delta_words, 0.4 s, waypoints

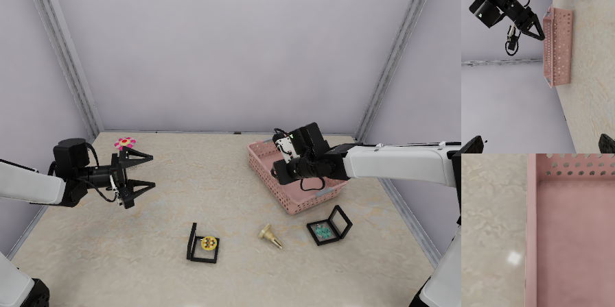R 158 531 563, -31 71 64, 90 1 43, 40. L -210 481 499, 96 11 27, -10 99 -4, 96. Camera 650, 1 64 77, 100 -2 0

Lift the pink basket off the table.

R close 1 L up 6 away 1 tipaway 1 cw 1
